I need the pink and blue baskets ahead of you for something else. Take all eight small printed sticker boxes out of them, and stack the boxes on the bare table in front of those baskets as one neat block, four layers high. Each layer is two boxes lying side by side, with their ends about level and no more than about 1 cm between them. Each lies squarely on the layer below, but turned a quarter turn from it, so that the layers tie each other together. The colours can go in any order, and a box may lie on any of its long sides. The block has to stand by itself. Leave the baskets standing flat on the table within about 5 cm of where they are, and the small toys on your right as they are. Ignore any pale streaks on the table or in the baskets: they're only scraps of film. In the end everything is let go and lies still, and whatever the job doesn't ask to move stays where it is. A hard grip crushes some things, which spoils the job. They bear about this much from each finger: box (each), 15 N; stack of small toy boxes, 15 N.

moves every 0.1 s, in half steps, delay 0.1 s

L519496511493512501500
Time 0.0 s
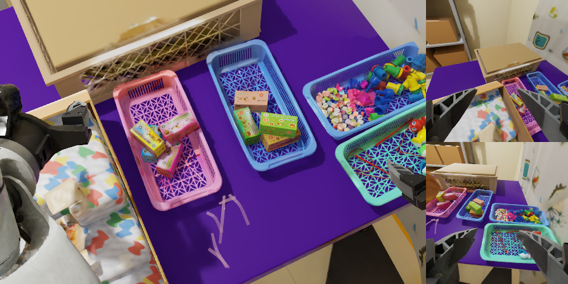C564 R573679333462558572588499548080e632611222 L439650337497559581600496507079e488642231

L537494521485526500500
L555516533476546505487
L564542537468558508487
L568568539464564512479
L564580537465564515486
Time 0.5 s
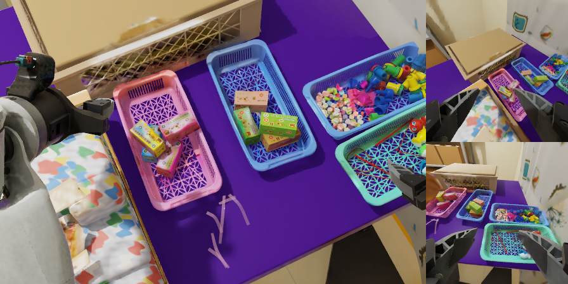C564 R573679333462558572588499548079e632611222 L452655344521573565596497472064e470636236

L565594535468566519483
L563600537468566523490
L563608535471564526494e475450605
L566610538474562528500e499452611
L559606530480554526500
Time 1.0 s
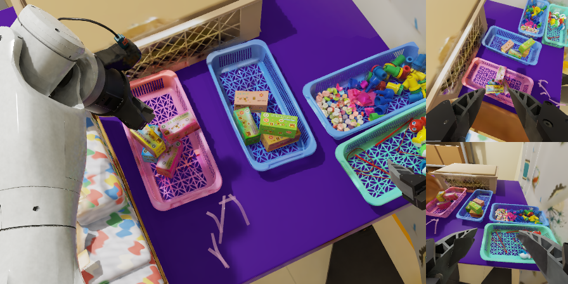C564 R573679333462558572588499548079e632611222 L469680353532591526565499424044e459625257

L554596531485546524500
L536572523491528516500
L528548517494514508500
L507524505498504504500
L504508502e497494503
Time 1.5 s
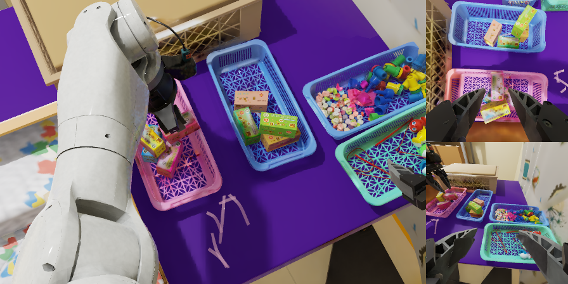C564 R573679333462558572588499548079e632611222 L479698359524597509541498409044e467620275

hold
L496500498
hold
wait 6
L501516498
L501532498500496500500
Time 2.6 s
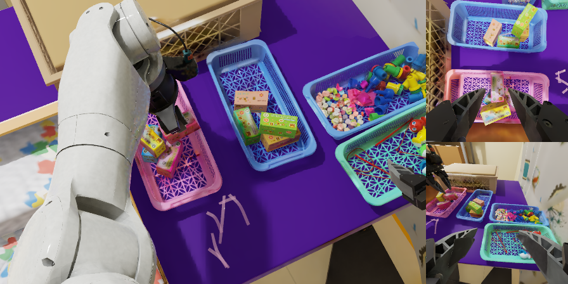C564 R573679333462558572588499548079e632611222 L479699359524597509541499409044e467620276

L505542498
L509540500
L506526501500500500495
L504514502500500500495
L501506503500500500494
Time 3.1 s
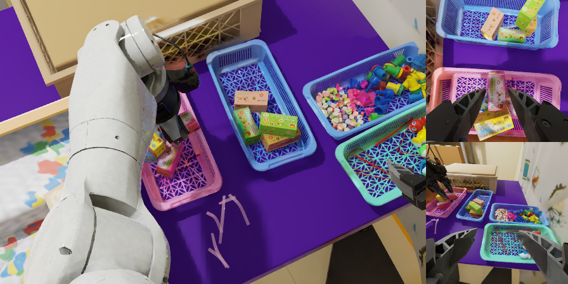C564 R573679333462558572588499548079e632611222 L479707359523597510543499410041e469621277

L501502503500500500494
L503498503500502500494
L503498503500502500494
L503498503502500501494
L502500501500500500494
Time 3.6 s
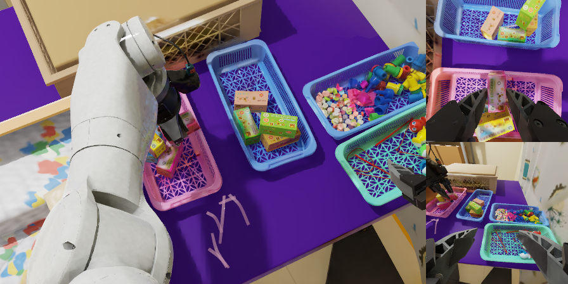C564 R573679333462558572588499548079e632611222 L480707359523597509543498410031e470621277

L498502499500500500494
L498500499500500500495
hold
hold
hold
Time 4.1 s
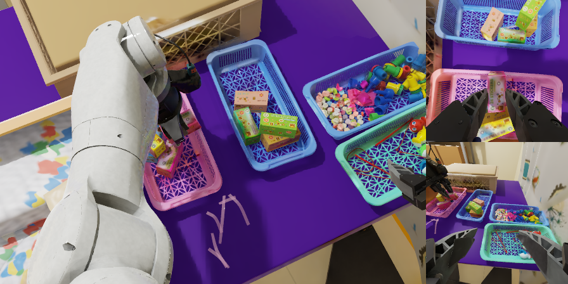C564 R573679333462558572588499548079e632611222 L480707359523597510543499410024e470621276

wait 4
L508480492499500502500
L517460486
L550458461499504508495
L578464434496506514495
L599476415497510512495
L597480414497510512507
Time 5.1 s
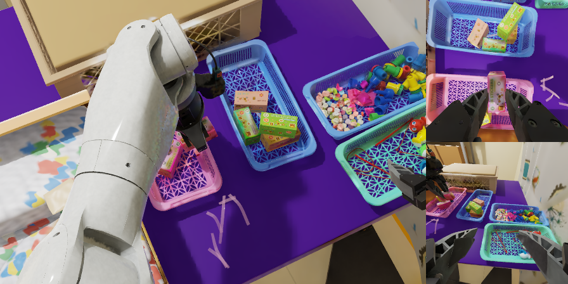C564 R573679333462558572588499548079e632611222 L490699349517598507543499410024e466625268

L593492408496508514500e481506468
L594498406497508512500e484500477
L584518399495510511500
L576532398494510513500
L550556406495506511500
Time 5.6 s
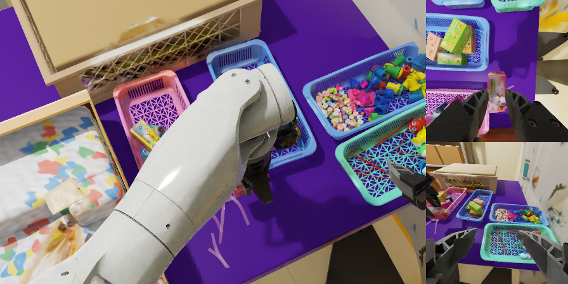C564 R573679333462558572588499548079e632611222 L511699326505600503538501408024e464628259

L544570417496504505500
L511562446
L505548465
L499526487
L503508493
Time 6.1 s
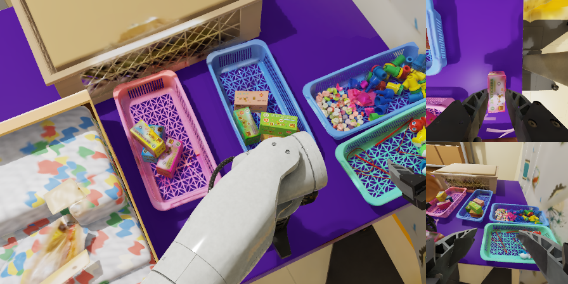C564 R573679333462558572588499548079e632611222 L516712311500600501536501407024e471636248

L504500502
L504500502
L504500502
L504500500
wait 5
L500506500
L500512500
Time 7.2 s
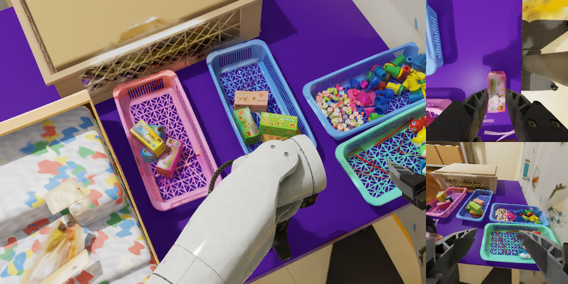C564 R573679333462558572588499548079e632611222 L516713311500600501536501407024e471636247

L498516499
L498518499
L498514499
L498510499e516508488
L500506500500498500517e516508488
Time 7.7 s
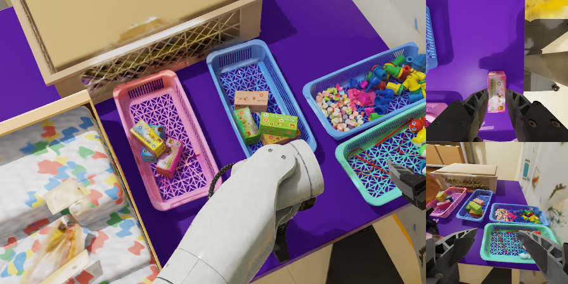C564 R573679333462558572588499548079e632611222 L516717311500600501536501407024e473637246

L499504497500498500517
L496500500500498500510
L495500502
L495500502
hold
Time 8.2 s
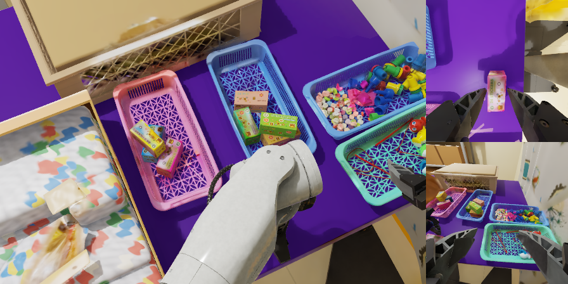C564 R573679333462558572588499548079e632611222 L517717311501600500537500407040e474638245

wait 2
L495474502
L495448502
L465430535502490501512
L436426561501480498512
L408434584503474499522
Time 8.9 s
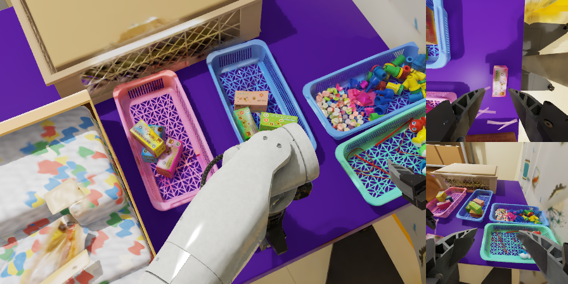C564 R573679333462558572588499548079e632611222 L512707314501600499541499409048e469635248

L403446586501472498516
L396460587499472497518
L391466592501472498511
L394478591501472498506
L399488591502474496500
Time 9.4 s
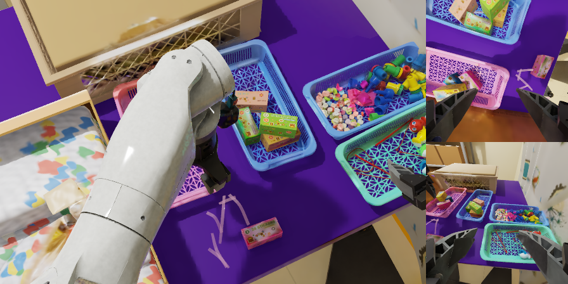C564 R573679333462558572588499548079e632611222 L486696335503600500561499421075e463627260

L410504580500476496500e505466563
L418516571499478497500e512464567
L439522549498486499500
L467524531499492497500
L487514514
